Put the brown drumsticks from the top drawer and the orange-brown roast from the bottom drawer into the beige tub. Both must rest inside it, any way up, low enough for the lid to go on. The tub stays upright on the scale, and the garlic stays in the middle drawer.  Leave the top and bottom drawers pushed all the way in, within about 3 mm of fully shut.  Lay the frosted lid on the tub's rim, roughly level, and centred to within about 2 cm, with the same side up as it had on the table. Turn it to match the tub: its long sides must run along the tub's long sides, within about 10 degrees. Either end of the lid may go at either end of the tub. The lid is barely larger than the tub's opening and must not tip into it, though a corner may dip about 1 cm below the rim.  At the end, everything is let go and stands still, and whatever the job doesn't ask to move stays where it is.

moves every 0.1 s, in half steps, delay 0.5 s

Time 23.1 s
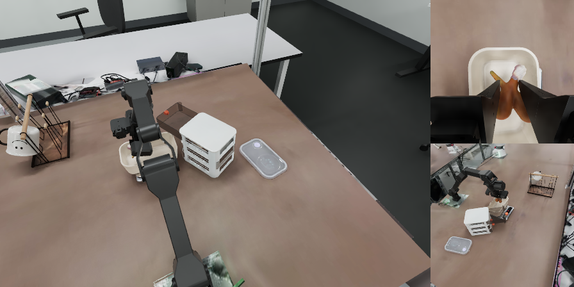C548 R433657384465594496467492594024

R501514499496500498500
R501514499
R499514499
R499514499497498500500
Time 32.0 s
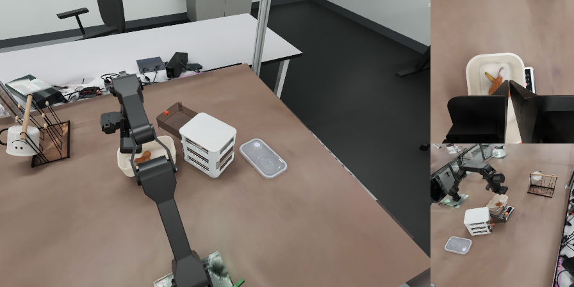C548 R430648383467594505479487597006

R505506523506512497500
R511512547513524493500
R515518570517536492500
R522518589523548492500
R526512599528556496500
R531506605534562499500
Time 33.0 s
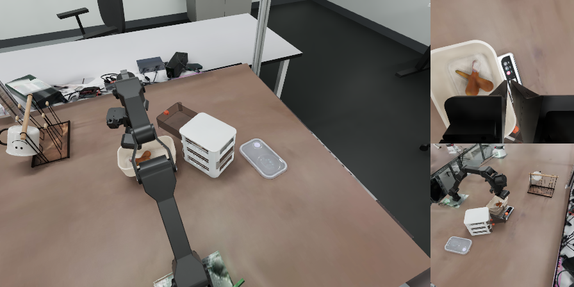C548 R434652400479593531510471595005

R535482568535554517500
R532482552530544515500
R527484538523534514500
R516494520514520509500
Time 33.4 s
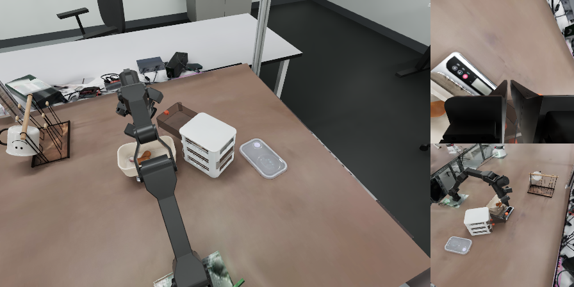C548 R441651421497580560550450570005

R507500507506508503500
hold
hold
hold
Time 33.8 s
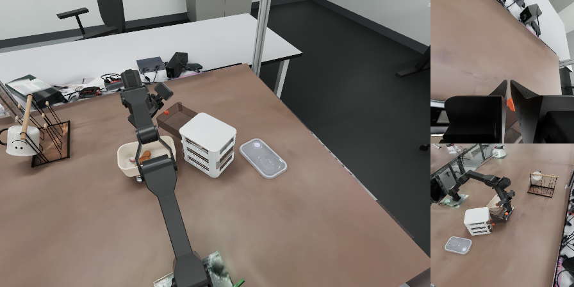C548 R448648433513565575574443537005

hold
hold
R506508495494500497500
R512518489490502495500
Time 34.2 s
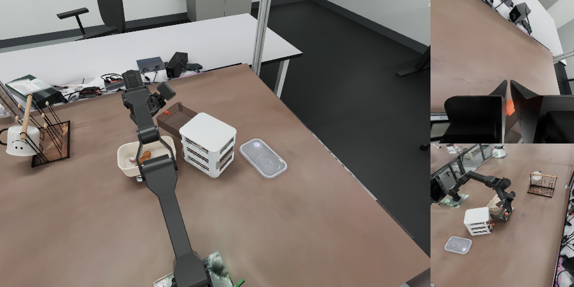C548 R448648433514564575575443534005

R517520489487502495500
R516516491492502497500
R512508492494502497500
R510506493494502497500
R510504493494502497500
R516504488492500497500
R522504483489502497500
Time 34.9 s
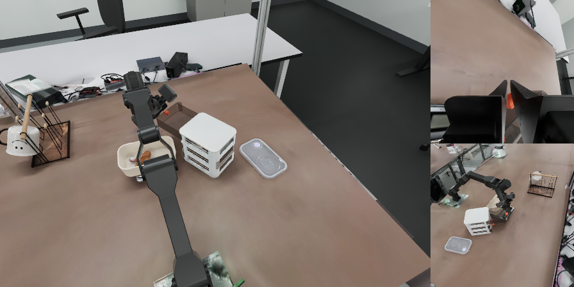C548 R451651431517569571574444537005

R525504480487502495500
R523500481489502494500
R523500484490502495500
R522498483490500495500
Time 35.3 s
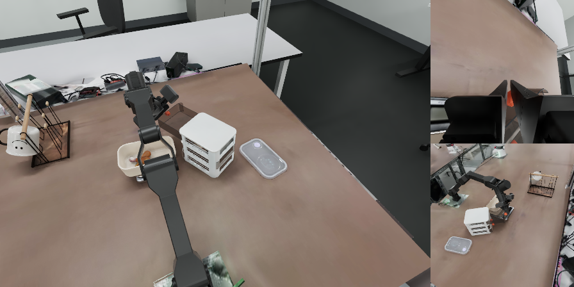C548 R453652429519571567573444539005

R525500483489502494500
R523502481489500494500
R523502481489502494500
R525502480489502494500
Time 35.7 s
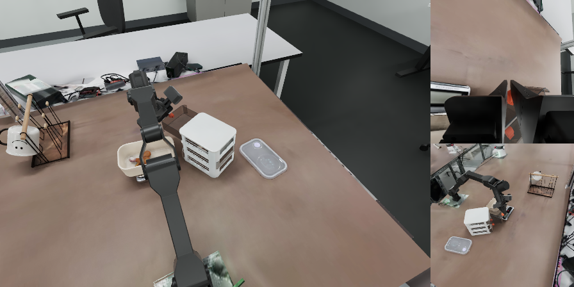C548 R457652425522575562571444543005

R525502480487502495500
R522500483489500497500
R513500491493500498500
R513500491496502498500
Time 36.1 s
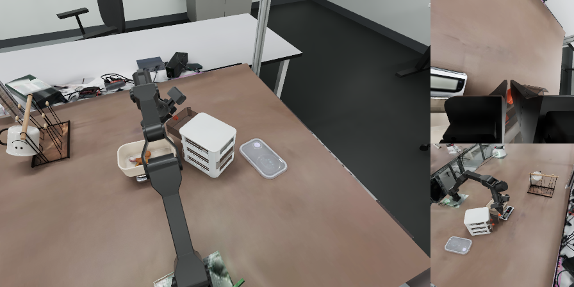C548 R463652421526579556569445547005

R515500489494502497500
R516502488493502498500
R517500489493502498500
R516500491494502497500
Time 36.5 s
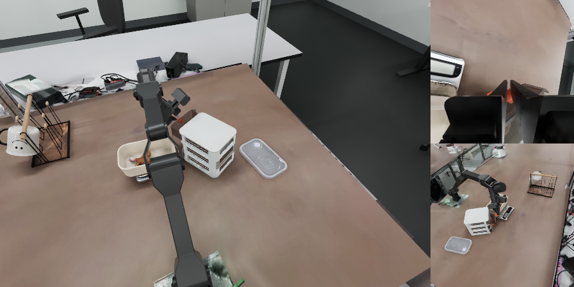C548 R466652418528582551568446550005

R513498491
R510498491496502498500
R512500492
R509500495494500500500
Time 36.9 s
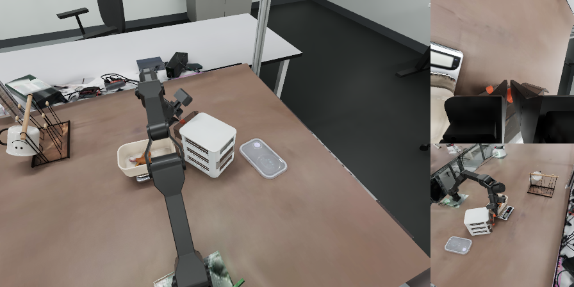C548 R469652416529583547568447551005

R509502495
R506500495
R507502493496502498500
R510500493
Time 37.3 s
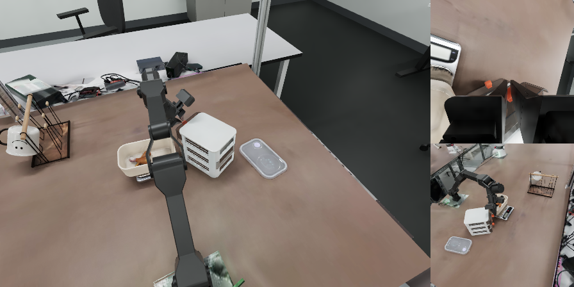C548 R471652414531584544568448552005

R507500496
R509502495496500498500
R506500495
R504498496
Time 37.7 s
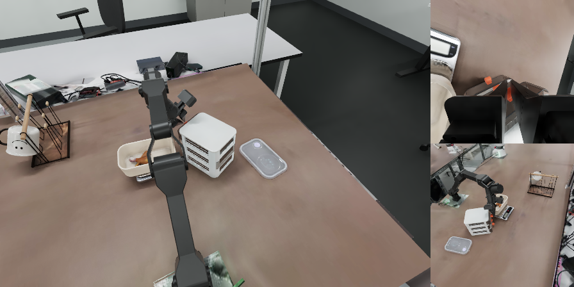C548 R473652413531585542568449553005

R506502495497502500500
R507502496
R507500496
R503502497
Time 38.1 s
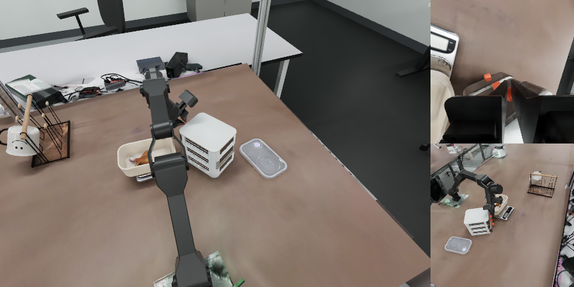C548 R474652412532586540567449554005

hold
hold
hold
R492500494497498500500
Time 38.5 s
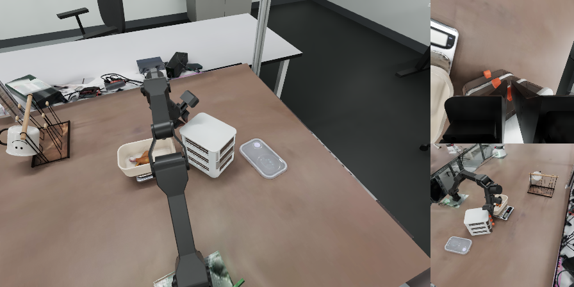C548 R475652411532586539567450554005

R482498487496496498500
R482498487
R484500488497496500500
R486500488497496500500
R485500487496494498500
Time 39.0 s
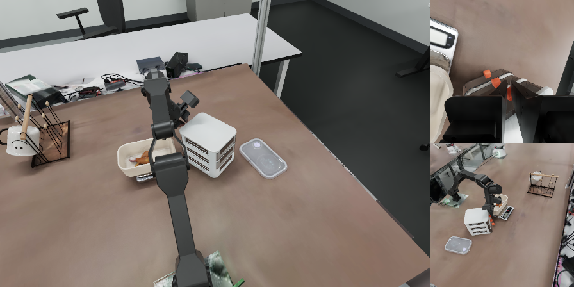C548 R475652411532586539567450554005

R485502484494494497500
R484500480493492495500
R484500477493492495500
R485500481493492495500
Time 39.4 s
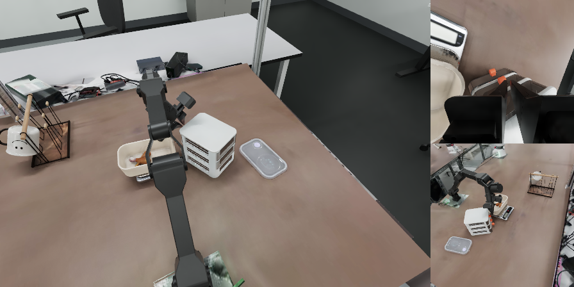C548 R472651408532587538566451557005

R490500480492492497500
R490500477492492497500
R491500478493492495500
R492500477493492495500
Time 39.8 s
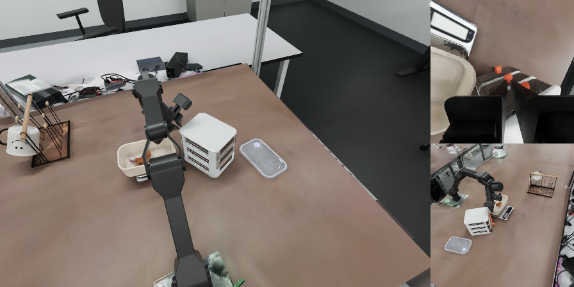C548 R469651404532588536562452563005

R495502474490490495500
R498500477492492497500
R498500486494494497500
R499500493
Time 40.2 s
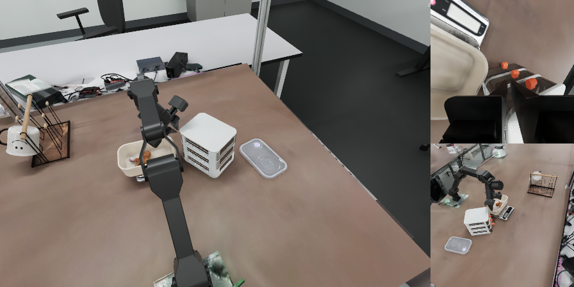C548 R467651399533589532556454569005

R501502486494494497500
R505502479492492494500
R505502485494494497500
R508502485496498498500
